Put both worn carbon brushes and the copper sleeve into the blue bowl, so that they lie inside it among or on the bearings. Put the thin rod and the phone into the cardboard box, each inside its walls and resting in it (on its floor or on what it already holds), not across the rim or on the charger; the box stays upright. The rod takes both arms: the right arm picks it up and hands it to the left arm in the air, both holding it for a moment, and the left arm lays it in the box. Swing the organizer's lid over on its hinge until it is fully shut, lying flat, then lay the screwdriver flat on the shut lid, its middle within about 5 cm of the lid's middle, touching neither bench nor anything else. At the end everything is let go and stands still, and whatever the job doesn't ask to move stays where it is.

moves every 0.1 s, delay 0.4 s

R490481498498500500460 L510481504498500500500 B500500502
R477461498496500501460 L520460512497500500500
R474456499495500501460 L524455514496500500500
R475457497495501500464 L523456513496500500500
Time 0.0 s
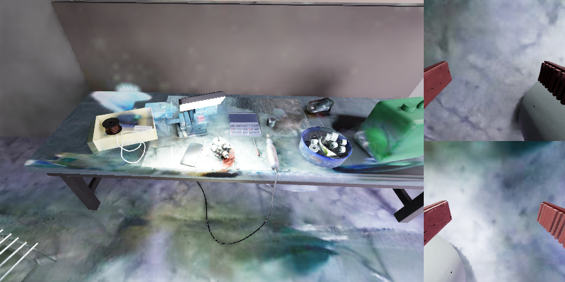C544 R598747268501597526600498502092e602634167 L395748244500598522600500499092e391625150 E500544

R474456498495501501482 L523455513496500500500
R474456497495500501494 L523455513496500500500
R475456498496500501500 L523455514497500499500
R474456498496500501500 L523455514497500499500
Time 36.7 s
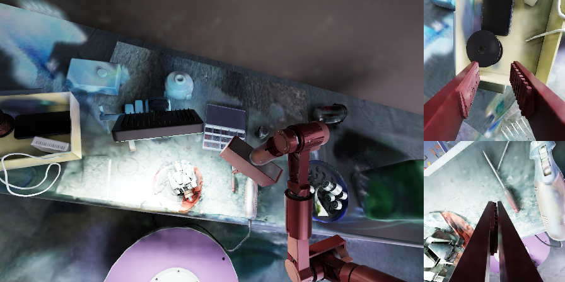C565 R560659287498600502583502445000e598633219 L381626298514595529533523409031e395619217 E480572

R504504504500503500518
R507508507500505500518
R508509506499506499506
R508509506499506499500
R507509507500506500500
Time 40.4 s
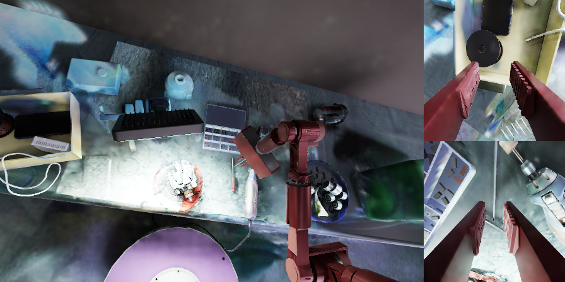C565 R574676300500600501557501418018e599632218 L381626298514595529533523409031e395619217 E480572

hold
hold
hold
hold
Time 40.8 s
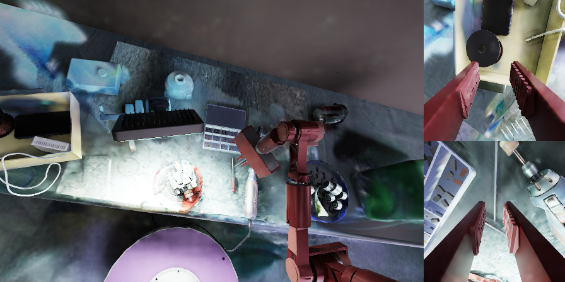C565 R575677301500600501556501417018e599632218 L381626298514595529533523409031e395619217 E480572

R500501500
R500502500
R500502500
R500502500
R500503500
R500503500
R500502499
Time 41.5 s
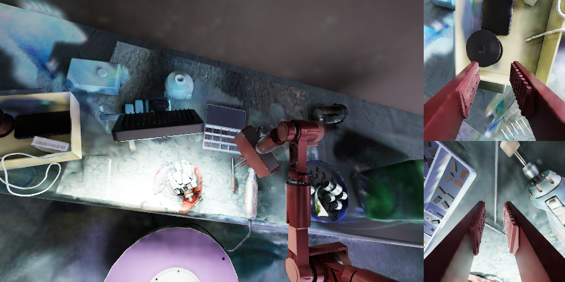C565 R575677301500600501556501417018e599632218 L381626298514595529533523409031e395619217 E480572

R500502499
R500502500
R500503500
R500503500
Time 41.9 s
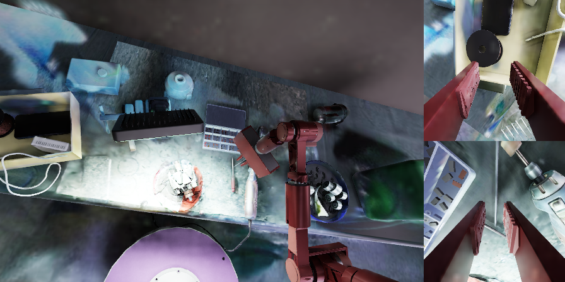C565 R575678301500600501555501417018e599632218 L381626298514595529533523409031e395619217 E480572

R501502500
R501502500
R500503500
R500503500
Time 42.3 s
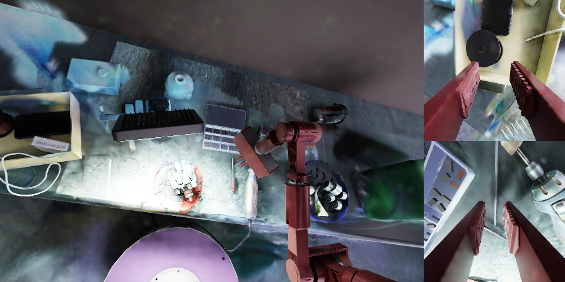C565 R575679301500600501555501417018e599632218 L381626298514595529533523409031e395619217 E480572

R500502499
R500502500
R500502500
R500502500
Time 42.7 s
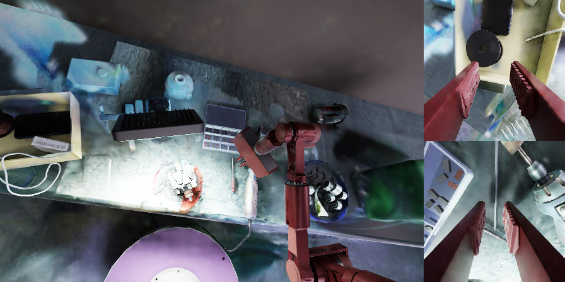C565 R575680301500600501555501417018e599632217 L381626298514595529533523409031e395619217 E480572

R500503500
R500503500
R500502500
hold
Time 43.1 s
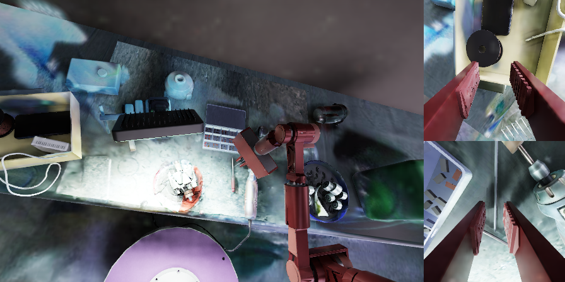C565 R575681301500600501555501417018e599632217 L381626298514595529533523409031e395619217 E480572

R500502499
R500502499
R500502500
R500502500
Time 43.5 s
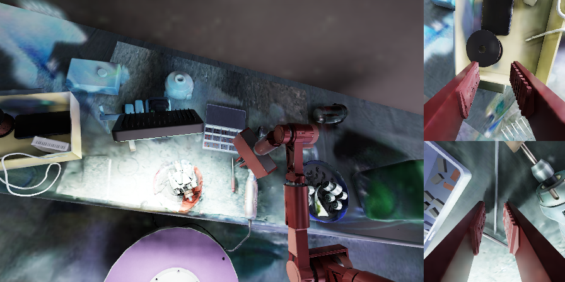C565 R575682301500600501555501417018e599632217 L381626298514595529533523409031e395619217 E480572

R500502500
R500502500
R500502500
R500503500
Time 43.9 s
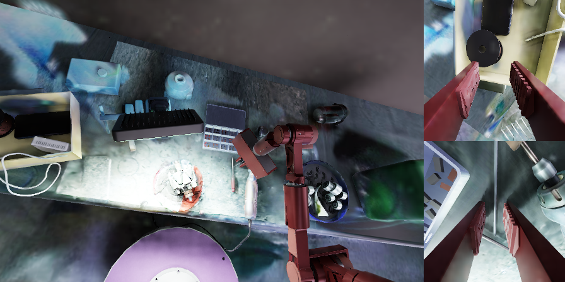C565 R575683301500600501555501417018e599632216 L381626298514595529533523409031e395619217 E480572

R500500500
R500500500
R500500500
R500499500
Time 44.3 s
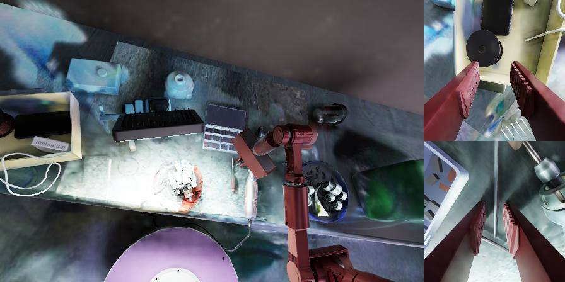C565 R575683301500600501555501417018e599632216 L382626298514595529533523409031e395619217 E480572

hold
hold
hold
R500500499500500500482
R500500500500500500482
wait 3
R500495506
R500490513
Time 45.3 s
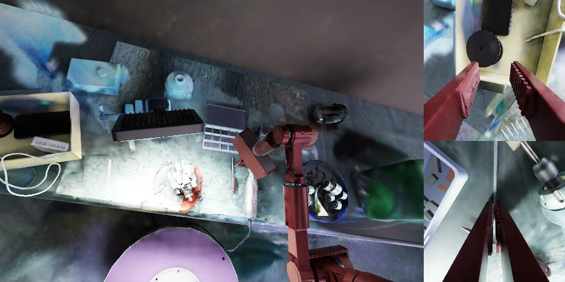C565 R575683301500600501555501417002e599632217 L381626298514595529533523409031e395619217 E480572

R499475509
R499462503
R486464488501492500499
R472470475501484501499
R468472469501482501499
R468472469501482501499
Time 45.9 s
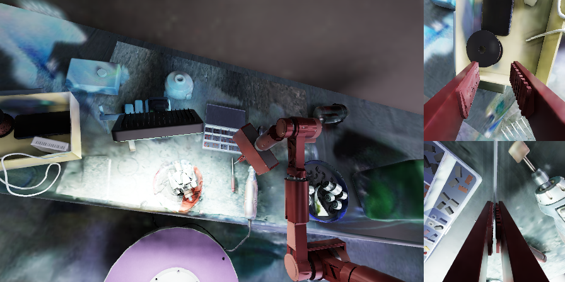C565 R575676303500600501555500417001e598632221 L381626298514595529533523409031e395619217 E480572

R468472470501482501499
R468471470501482501499
R482484483501490500499
R496497497
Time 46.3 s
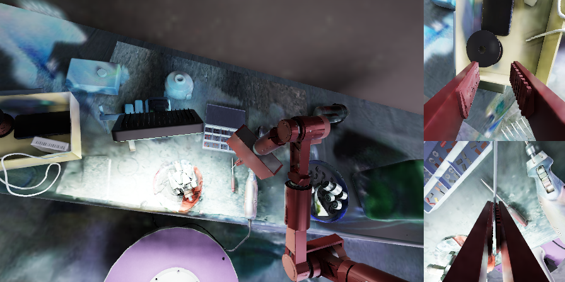C565 R564662294499600502572502431001e596633222 L381626298514595529533523409031e395619217 E480572

hold
hold
hold
R498500500500498500499e499500500
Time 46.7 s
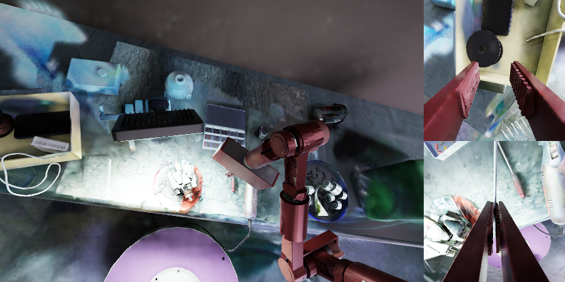C565 R554653283497600503584504446001e594633221 L381626298514595529533523409031e395619217 E480572

R493500500501494501499e498500501
R485501501501488501499e497500502
R479501500502482501499e495500505
R473501500503477501499e494500505
R468502498503473501499e492500506
R463502497504470501499e492500507
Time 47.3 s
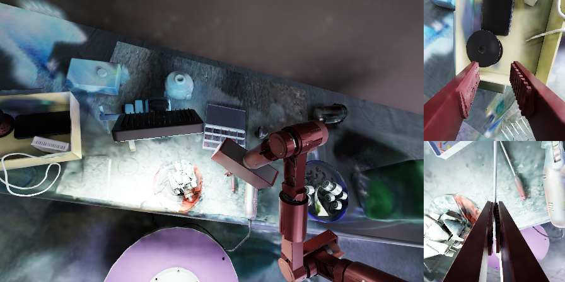C565 R552654284497600503588504452001e593633221 L382626298514595529533523409031e395619217 E480572

R460501496504467501499e491500508
R459501493505465500500e490499509
R458502491506464500499e491499508
R458503490506463500499e491499509
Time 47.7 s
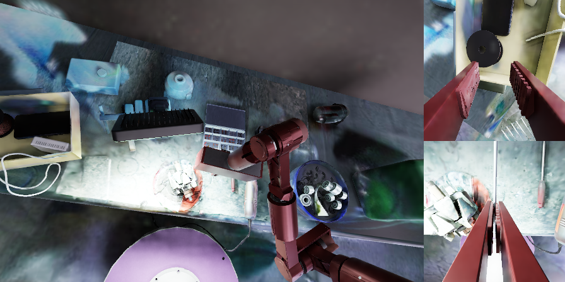C565 R540654284494600506599507488001e591633224 L381626298514595529533523409031e395619217 E480572

R459503489506463499499e491499510
R461503487507463498499e491499510
R464503486507465499499e492499508
R467504486506467498499e492498508
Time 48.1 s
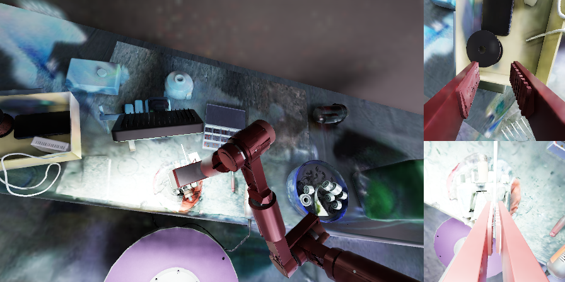C565 R522655280489599509590506543001e587632227 L381626298514595529533523409031e395619217 E480572

R471504487506470498499e492498508
R474504487506473498499e494499507
R479504488505477498499e495499506
R484503491504482498499e496499505
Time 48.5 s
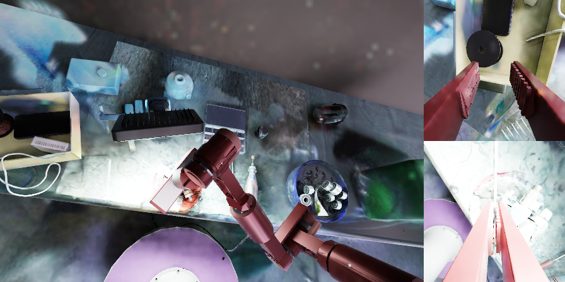C565 R505657275486598512553498585001e583632231 L381626298514595529533523409031e395619217 E480572

R489503493503487499499e497499504
R493502496502492500500e499500502
R498501499e499500501
hold
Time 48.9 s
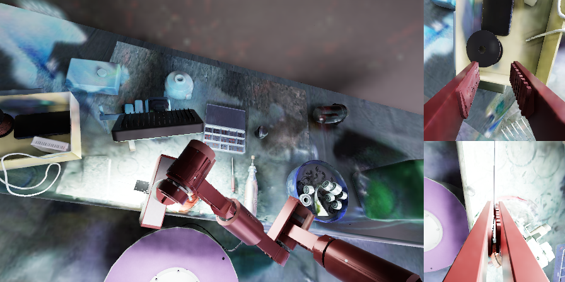C565 R495659270484598514516489598001e581631234 L381626298514595529533523409031e395619217 E480572

hold
hold
hold
L502499501501500501500e499500498
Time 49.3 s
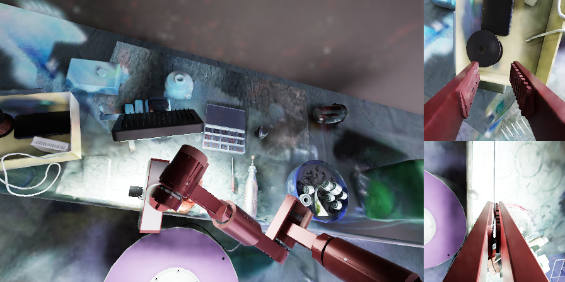C565 R492659268483597514506487599001e580631235 L381626298514595529533523409031e395619217 E480572

L509496507503501502500e496500497
L520492514504503503500e491498497
L532490518505505504500e487496496
L544492517506508504500e485496494
L557497513506510502500e483495493
L570505506505511500500e482495492
L579514494502512499500e482494492
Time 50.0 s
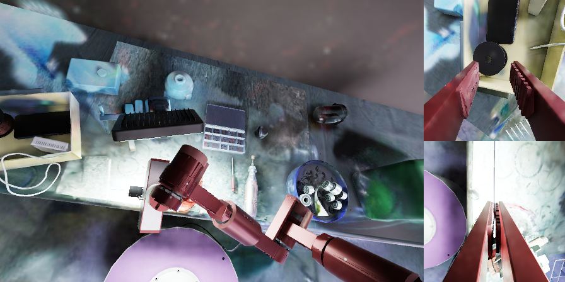C565 R492659268483597514506487599001e580631235 L388624302512594533530529409031e393618216 E480572

L584524480498513497500e482493492
L584532466495513495500e483494492
L578537453492512494500e484494491
L570538444490511494500e486495491
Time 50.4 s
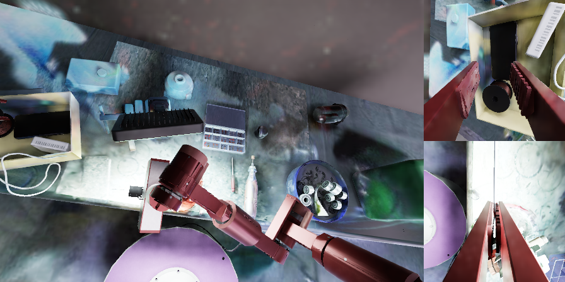C565 R492659268483597514506487599001e580631235 L415624307515591539516537408031e385616213 E480572

L557535442489509494500e489496492
L544530446490506495500e491497493
L531523456492504497500e493497495
L516513473495503498500e496498498
